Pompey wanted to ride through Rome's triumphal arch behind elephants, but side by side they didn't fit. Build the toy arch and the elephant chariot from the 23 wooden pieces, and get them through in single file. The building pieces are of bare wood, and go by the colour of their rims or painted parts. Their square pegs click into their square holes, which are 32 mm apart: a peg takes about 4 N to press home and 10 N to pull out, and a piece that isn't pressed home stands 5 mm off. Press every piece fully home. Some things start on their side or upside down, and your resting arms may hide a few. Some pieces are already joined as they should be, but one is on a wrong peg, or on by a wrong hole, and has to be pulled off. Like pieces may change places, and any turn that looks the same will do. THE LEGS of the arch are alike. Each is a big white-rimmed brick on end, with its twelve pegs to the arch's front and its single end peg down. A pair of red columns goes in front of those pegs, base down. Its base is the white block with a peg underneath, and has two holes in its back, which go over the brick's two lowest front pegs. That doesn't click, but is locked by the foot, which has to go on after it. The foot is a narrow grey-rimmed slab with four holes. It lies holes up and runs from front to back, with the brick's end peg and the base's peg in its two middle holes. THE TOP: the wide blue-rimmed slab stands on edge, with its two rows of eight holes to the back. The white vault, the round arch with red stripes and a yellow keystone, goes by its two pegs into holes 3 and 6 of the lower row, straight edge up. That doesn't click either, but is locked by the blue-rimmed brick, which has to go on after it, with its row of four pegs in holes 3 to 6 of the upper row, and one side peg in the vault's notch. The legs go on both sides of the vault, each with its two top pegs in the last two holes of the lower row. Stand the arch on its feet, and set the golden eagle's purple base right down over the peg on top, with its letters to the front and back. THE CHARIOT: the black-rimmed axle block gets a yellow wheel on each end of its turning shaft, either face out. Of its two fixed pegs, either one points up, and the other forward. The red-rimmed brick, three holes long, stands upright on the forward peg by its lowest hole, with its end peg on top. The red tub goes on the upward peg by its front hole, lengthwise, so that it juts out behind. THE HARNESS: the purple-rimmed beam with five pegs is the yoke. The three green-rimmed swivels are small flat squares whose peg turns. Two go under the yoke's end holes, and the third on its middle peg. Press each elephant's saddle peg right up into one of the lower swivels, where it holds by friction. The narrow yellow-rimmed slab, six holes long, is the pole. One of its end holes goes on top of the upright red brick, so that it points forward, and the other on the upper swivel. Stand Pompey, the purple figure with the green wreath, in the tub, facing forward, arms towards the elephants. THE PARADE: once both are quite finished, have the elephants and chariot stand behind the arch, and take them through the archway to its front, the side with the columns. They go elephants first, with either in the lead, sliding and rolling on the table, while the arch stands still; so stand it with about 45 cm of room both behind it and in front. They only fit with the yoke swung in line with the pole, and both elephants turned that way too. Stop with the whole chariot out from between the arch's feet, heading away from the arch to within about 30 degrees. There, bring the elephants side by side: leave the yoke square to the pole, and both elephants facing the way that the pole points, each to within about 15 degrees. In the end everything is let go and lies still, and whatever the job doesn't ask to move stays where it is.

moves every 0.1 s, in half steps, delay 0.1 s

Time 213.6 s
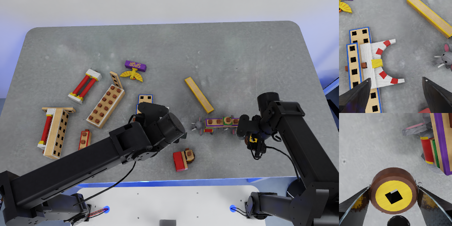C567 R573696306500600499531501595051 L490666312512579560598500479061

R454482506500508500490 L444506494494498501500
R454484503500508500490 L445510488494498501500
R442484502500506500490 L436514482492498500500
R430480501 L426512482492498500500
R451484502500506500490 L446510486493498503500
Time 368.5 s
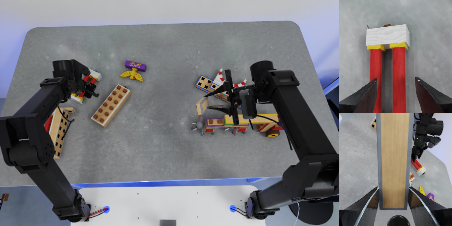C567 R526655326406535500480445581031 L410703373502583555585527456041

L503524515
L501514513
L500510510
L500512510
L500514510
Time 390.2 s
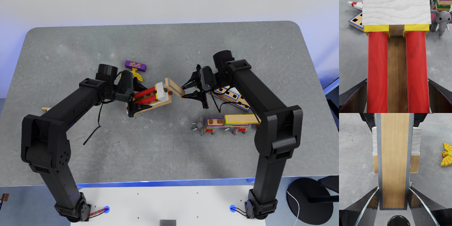C567 R509681348413548494492497600031 L481690347583555509509502400063

L511478498504506489490
L511480496503506488490
L507484495502506492490
L504490499
L502494500
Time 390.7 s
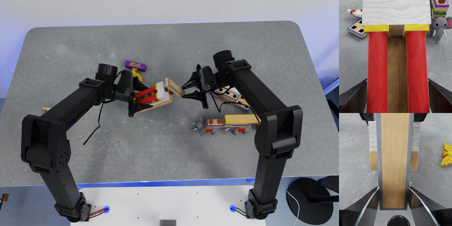C567 R509681348413548494492497600031 L482688347586551507507503400063

hold
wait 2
R494502499
R490504500
R485504501502498498490
R490506500
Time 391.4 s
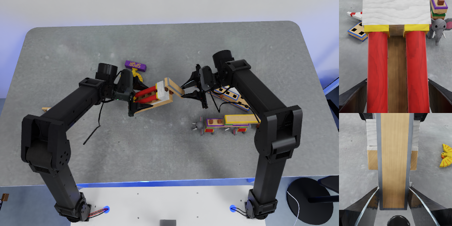C567 R508680348413548494491496600031 L482687347586550507506504400063

R496506501
hold
hold
hold
hold
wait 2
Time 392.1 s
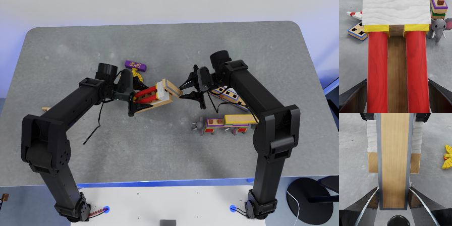C567 R507681348413549493490496599031 L482687347586550507506504400063

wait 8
R498500500
R494502499
R492504498
R492504498
R491506496
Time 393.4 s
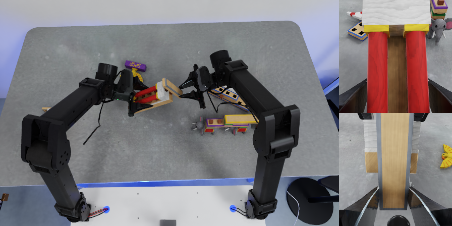C567 R506681349413549494491496600031 L482687347586550507506504400063

R491508496
R495508497
R497506495
R497506495
R497506495
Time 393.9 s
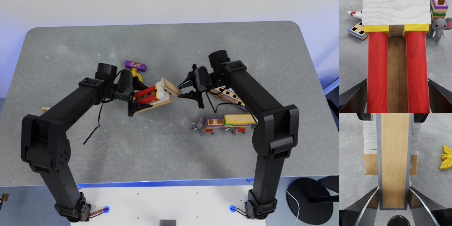C567 R505681349413549495491495600031 L482688347586551507506504400063

R497506495
R497506495
R499504496
R499502496 L502496500
R499502496
R498502498
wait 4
R498504498
R497504497
R497506497
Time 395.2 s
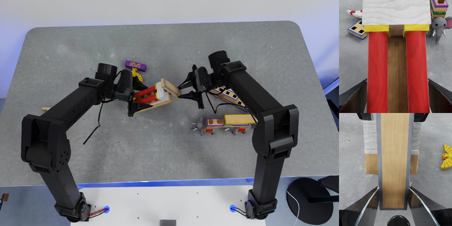C567 R505682349413549495491496600031 L482688347586551507506504400063

R499506496
R497504493 L502496500
R499500494 L502496498
R500498498
R500496500
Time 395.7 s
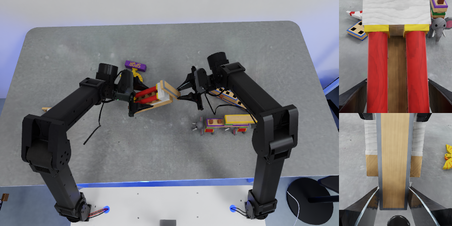C567 R505683348413549494491496599031 L483688346586551507506504400063

R500498502
R499498504
R499500504
R501502504
R502502502
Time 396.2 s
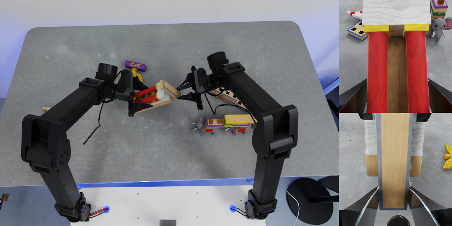C567 R505683348413549494491496599031 L482688347586551507506504400063

R502504500
R504500501
R506496501
R506496499
R506498501
R506498501
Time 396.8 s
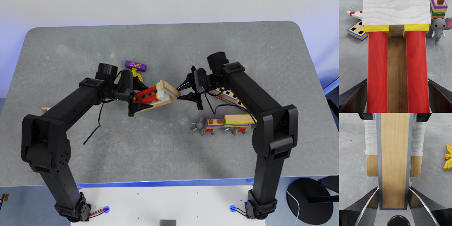C567 R505683348413549494491496600031 L482688346586551507506504400063

R506498501
R506498501
R506498501
R503498503
R503498503
R503498503
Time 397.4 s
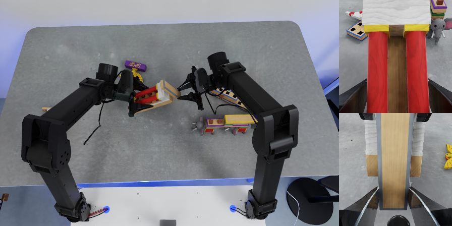C567 R505682348413549494491497600031 L483688346586551507505504400063

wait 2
R498502502 L502500498
R494504499 L504498499
R492504500 L507496497500500498490
R490506498 L507494497
R487508495 L509494496500502498490
R485510493 L509492494
R485510493 L509494494
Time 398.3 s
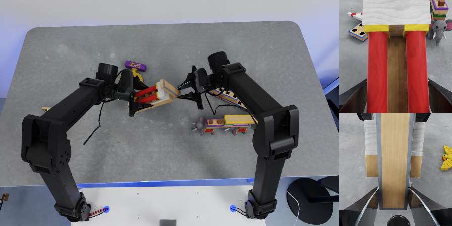C567 R505682348413548495492495600031 L483687347586550507506504400063

R487508493 L509494494
R489508494 L509492494
R489506494 L509492494
R489506494 L509492494
R491506494 L509492496
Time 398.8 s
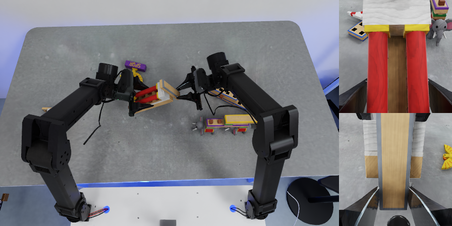C567 R504683348413549495492496600031 L483687347586551507506503400063

R493502494 L509494496
R493502494 L509494496
R493502494 L509494496
R493502494 L507494495
R491502494 L507494495
R491502494 L507494497
R491502494 L507494497
R493502494 L507494495
R491500494 L507494495
R491500494 L507492497501504496490
R491502494 L507494497
R495500497 L502496498
R498498498 L498500500500500498490
R500498500 L494504501
R500498500 L491504502
L492504500
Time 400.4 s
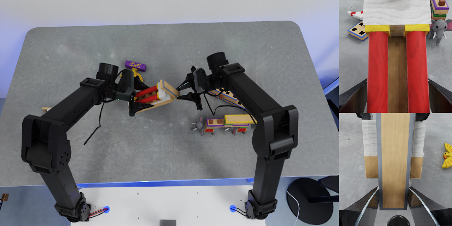C567 R504683348413550495492496600031 L483687347586551507507503400063

L492504500
L492504500
L492506500
L492506500
L492504500
L494504501
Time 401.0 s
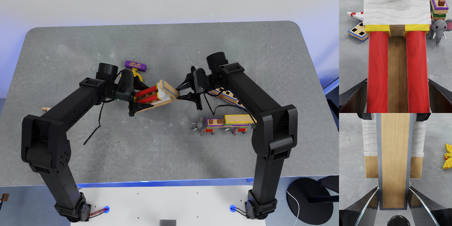C567 R504683348413549494491496600031 L483687347586550507506504400063

L496504501
L496506501
L496506501
L498506500
L498504500
L498504500
L498504500
hold
hold
L498504500
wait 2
R502498500500502500516
R502498500500502500516
R502500500500502500514
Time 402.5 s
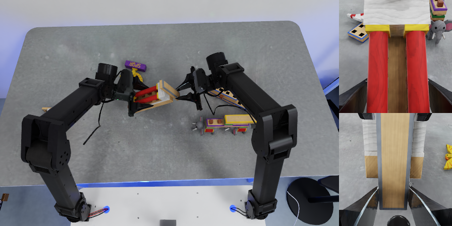C567 R504683347413549493491497600038 L483687346587548506505505400063

R501494506 L495510503496494507490
R503496507 L495510505496494507490
R503496505 L493510505496494507490
R501496504 L495506503497496505490
L498504502
